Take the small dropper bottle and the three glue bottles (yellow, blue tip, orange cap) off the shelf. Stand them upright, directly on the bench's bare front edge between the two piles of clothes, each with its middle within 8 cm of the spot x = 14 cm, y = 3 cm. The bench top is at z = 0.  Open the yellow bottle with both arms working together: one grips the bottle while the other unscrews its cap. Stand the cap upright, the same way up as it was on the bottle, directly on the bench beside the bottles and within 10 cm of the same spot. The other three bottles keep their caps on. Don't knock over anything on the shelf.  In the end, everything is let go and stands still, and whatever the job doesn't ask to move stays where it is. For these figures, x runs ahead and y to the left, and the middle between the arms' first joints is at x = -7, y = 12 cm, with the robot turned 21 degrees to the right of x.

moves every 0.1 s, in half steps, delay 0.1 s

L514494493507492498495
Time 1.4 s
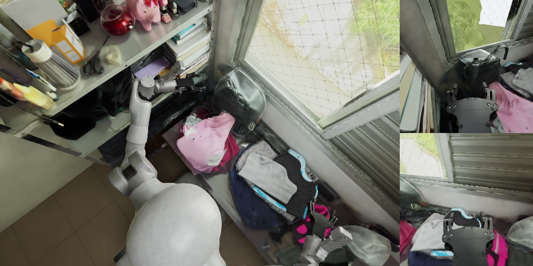C572 R626702242554529579583497444071e528728168 L506703383591529530531501405071e426721296

L527490487514484499495
L522480484521482497500
L509470489522482496500
L493460499526480494500
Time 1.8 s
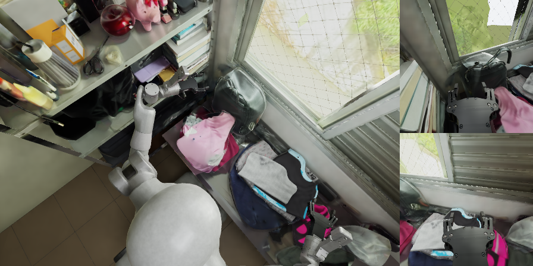C572 R626702242554529579583497444071e528728168 L509699382587523545543513411066e430725289

L479450506531478492500
L468446509532478493500
L463444513532480493500
L457442513532478493500
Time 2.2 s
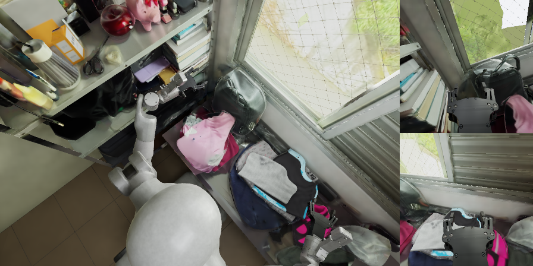C572 R626702242554529579583497444071e528728168 L504687384579506561556530423066e433727281

L453442515531478495500
L453440512531478495500e501504480
L450438515531478495500
L450438512531478495500
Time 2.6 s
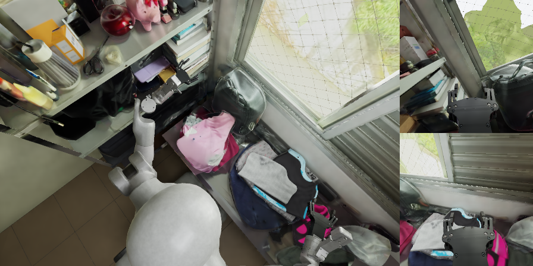C572 R626702242554529579583497444071e528728168 L494674387569488572569543442066e435728277

L447436512531476495500
L447434510531474495500
L447432507531474495500
L446432504530474496500e500500500
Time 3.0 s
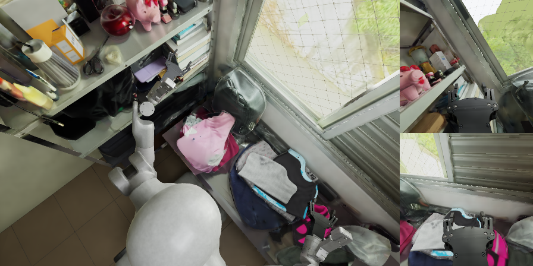C572 R626702242554529579583497444071e528728168 L484663389556471577578551463066e436729275

L445434505528472495500e496498505
L448434502527472497500
L449436501525472495500
L449432495525470495500
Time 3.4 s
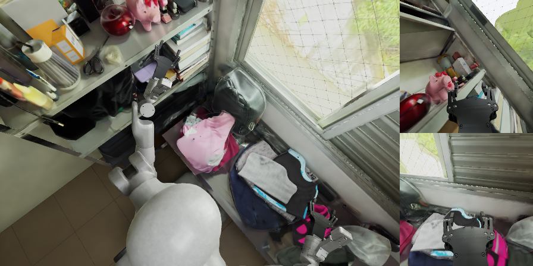C572 R626702242554529579583497444071e528728168 L473650391539454580584553490066e438729276

L446434493524470494500
L447436488521470491500
L446440485519468490500
L447442478518466489500e511498515
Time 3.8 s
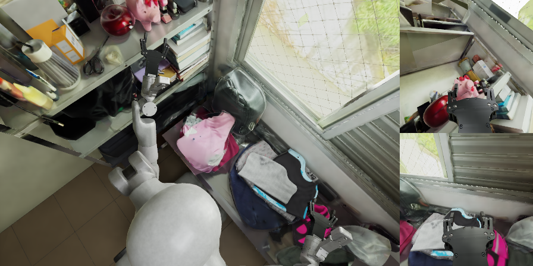C572 R626702242554529579583497444071e528728168 L460635389515439577585548522066e442729280

L447444475516466487500e508498518
L451446471515468489500
L450448470513466488500
L448452463510466485500
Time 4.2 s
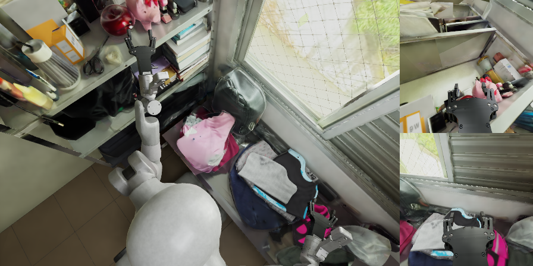C572 R626702242554529579583497444071e528728168 L448625384490431571579538548066e446729283

L449456458509468481500
L449460455509468481500e522494527
L451466455506470481500e516492530
L454468452504470483500
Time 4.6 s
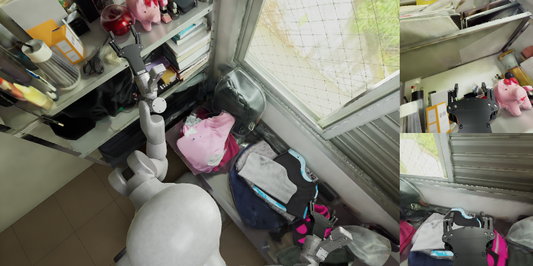C572 R626702242554529579583497444071e528728168 L437618376465431563570526567066e452727288

L454470449504472480500
L452476448503472479500
L449480446503472476500
L448486447501474474500
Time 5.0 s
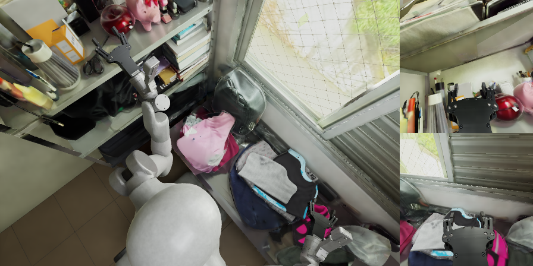C572 R626702242554529579583497444071e528728168 L426613365442437552556516581066e458724294

L449490448501474474500e524478542
L449494446501476474500e526474541
L452494445501476474500
L452502445499478473500
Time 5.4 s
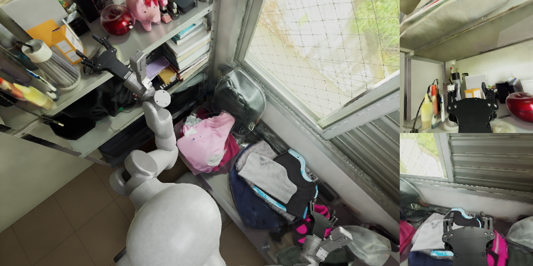C572 R626702242554529579583497444071e528728168 L417613356425448541544508590066e464720301

L452504445499478473500
L451510447498478472500e571456525
L452514448499478470500e584450519
L453528457498482466500
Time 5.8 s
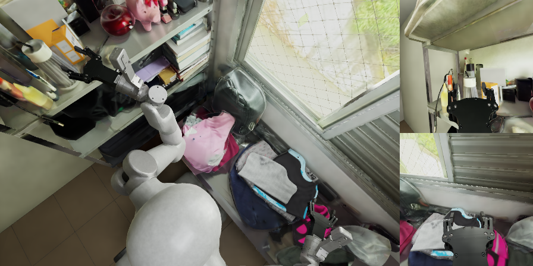C572 R626702242554529579583497444071e528728168 L407614344411465528529502596066e473713307

L451526452496482468500
L469516468499488480500e554456507
L469518468501488480500e568450498
L465532467497488473500
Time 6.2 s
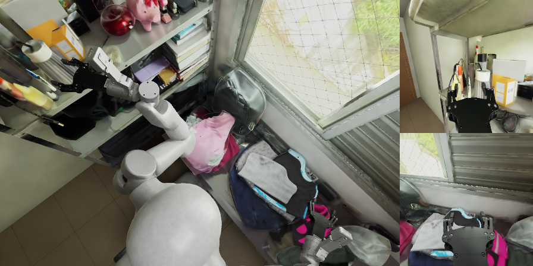C572 R626702242554529579583497444071e528728168 L398619335403484516516499599066e485703311

L473522474499492480500
L479518482499494483500e544456498
L477520480499492483500e549450495
L479522484499494483500
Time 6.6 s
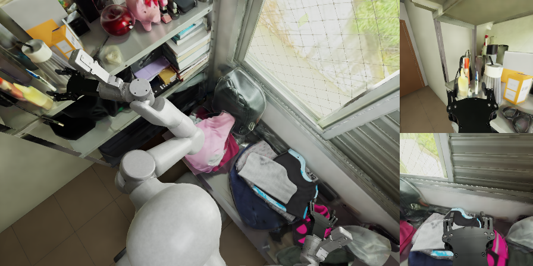C572 R626702242554529579583497444071e528728168 L393623330401498510510499599066e492695312

L485516484498494487500
L488514490498496490500
L489512491499498492500e520474496
L491510492498498493500e521474494
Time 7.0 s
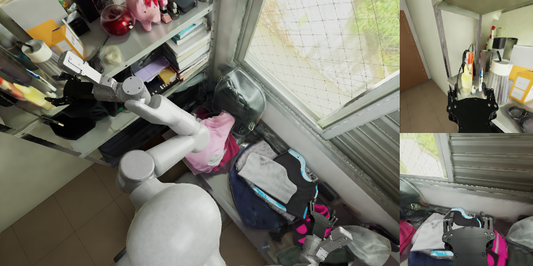C572 R626702242554529579583497444071e528728168 L390626327400505506506499600066e496689312

L492512493498498493500
L492510493500498494500
L492510493500498494500
L492508493500498494500
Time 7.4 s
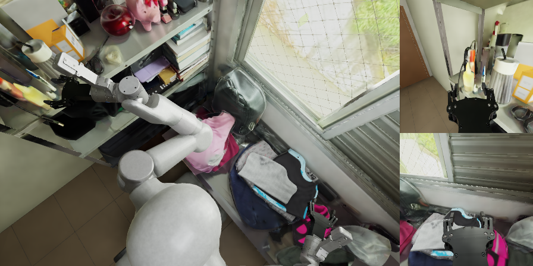C572 R626702242554529579583497444071e528728168 L388628325400509505505500600066e499686312

L495504496e510484498
Le508488497
hold
hold
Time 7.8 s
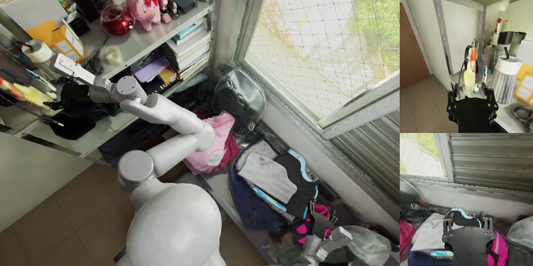C572 R626702242554529579583497444071e528728168 L388628325401510505505499600066e499684312

hold
L483500504500498497493
L472498508501498496493
L468496507501498496495
L475498505501500496500
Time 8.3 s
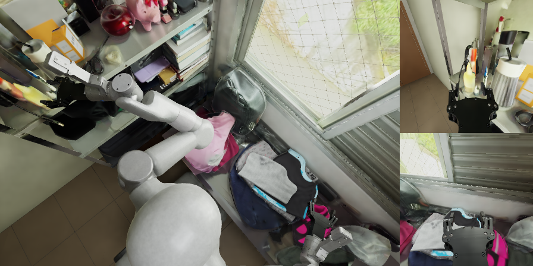C572 R626702242554529579583497444071e528728168 L384628326401512504504499600060e499681315

L479500503501500496500
L483500501501502496500e506472505
L485500503e509472502
L486504504501502496500
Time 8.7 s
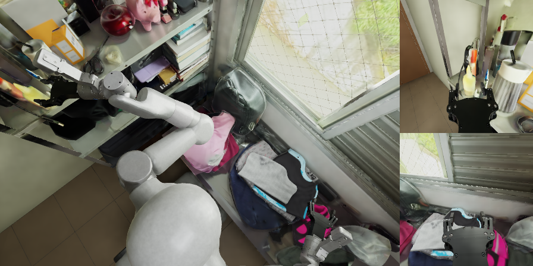C572 R626702242554529579583497444071e528728168 L380628326401514504504499600060e498677317

L488504505
L487500502500500497500
L492500501
L496500502
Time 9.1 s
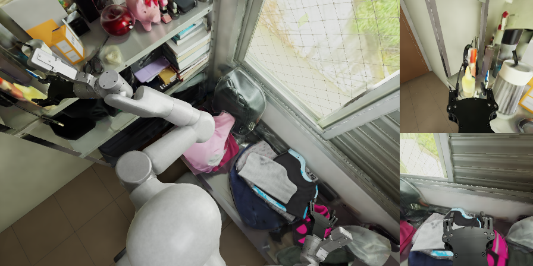C572 R626702242554529579583497444071e528728168 L378628327402517504504499600060e498673318

hold
hold
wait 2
L489502501500504494500
L479506500498506490500
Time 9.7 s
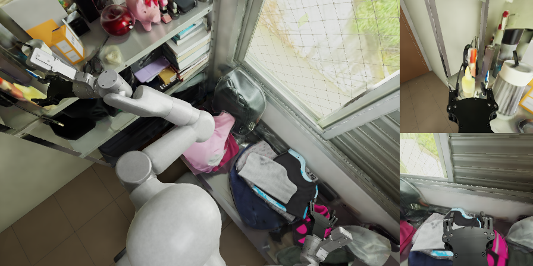C572 R626702242554529579583497444071e528728168 L377628327402518506506500600060e498670319

L474510499499506486500
L474514499500508484500
L480514496499510483500
L484516494497510482500
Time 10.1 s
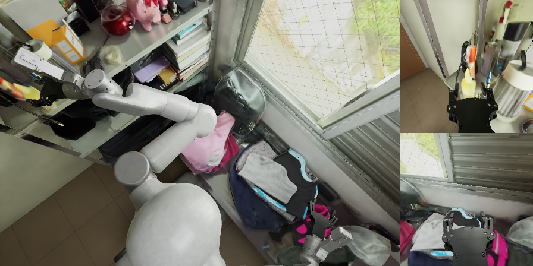C572 R626702242554529579583497444071e528728168 L372631326404528510511501599060e498660320

L484514500500508487500
L483510504501506493500
L486508501
L487504500500502497500
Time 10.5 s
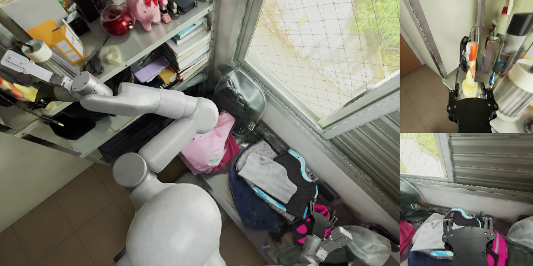C572 R626702242554529579583497444071e528728168 L369633327407534514515500599060e498652320

L489502501
L487502502e485502514
L486502504e483506517
L489500501
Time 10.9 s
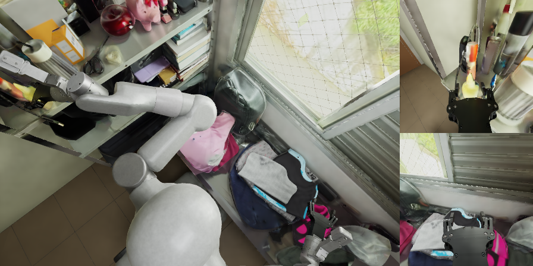C572 R626702242554529579583497444071e528728168 L367633327407534514515500599060e496650322

L496500502500498500460
L499500502500500500460
L500500500500500500460
L500500500500500500460
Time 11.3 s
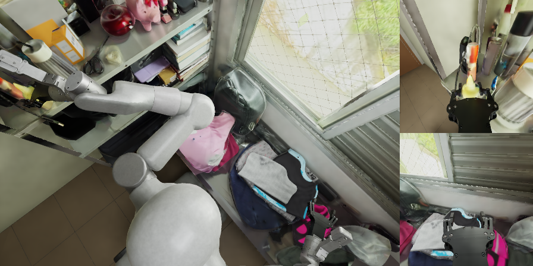C572 R626702242554529579583497444071e528728168 L366633327407534514515501599045e495651323

L500500500500500500460
L500500500500500500460
hold
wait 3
R484504510490488505465 L502490494
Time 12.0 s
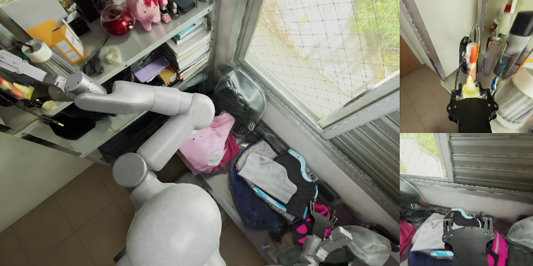C572 R626702242554529579583497444071e529728167 L366633327407534514515501599045e495650323

R469508518482474511465 L505478491502498501490
R482502511488482505475 L511460481503496505490
R499498502494496500493 L518452470503494508490
L532448472506492511490
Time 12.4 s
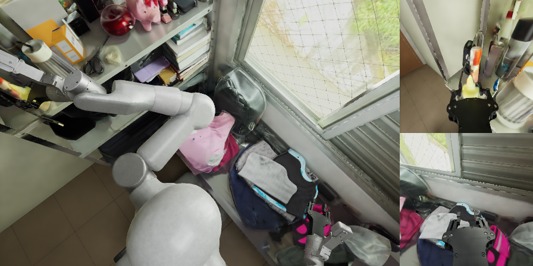C572 R622703244544537582588498453037e535725163 L368627323406532511512500599045e496650322

L545448478508494512490
L538460490505496510490
L542464494506498511490
L554458496508498515490
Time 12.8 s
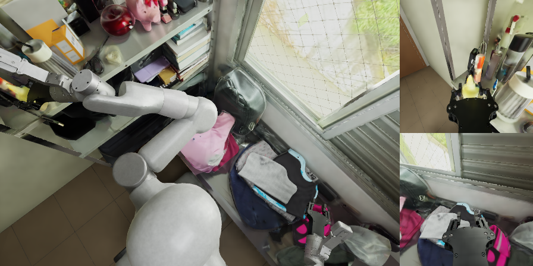C572 R622703244544538582588498453037e535725162 L376619319404525508507496600045e499654320

L559454496510498516490
L561460500508500518490
L565462504509502521490e514558481
L569462506509504521490
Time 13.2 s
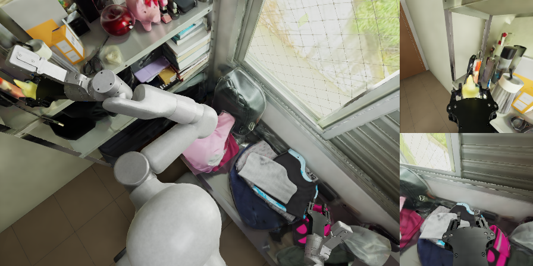C572 R622703244544538582588498453037e535725162 L386612318401515508507491599045e501663318

L569466509509506521490
L570470511509508523490
L572472509507508525490
L573476513507510525490
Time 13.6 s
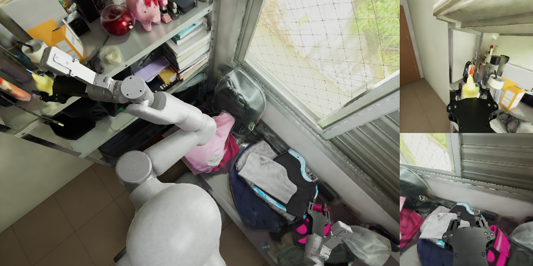C572 R622703244544538582588498453037e535725162 L401605320401497513513486598045e501677314

L575480514507510525490
L570482513507510525490
L569484512506512526490e489562467
L572488512506514526490e493562459
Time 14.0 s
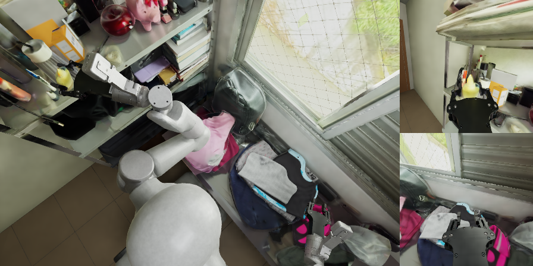C572 R622703244544538582588498453037e535725162 L414602323404482519522484596045e497689311

L568492516504516522490
L568494514503516524490
L572496515503516524490
L566498515503516521490
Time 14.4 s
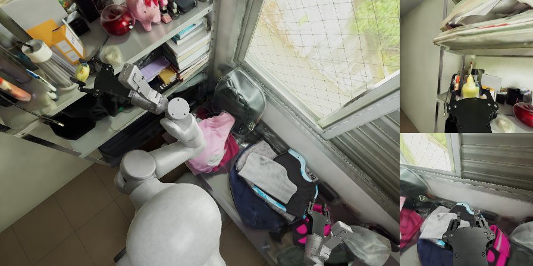C572 R622703244544538582588498453037e535725162 L427600326410466528535485593045e494700304

L566500515503516521490
L571504516503518524490
L566504515502518523490
L565506514501518520490
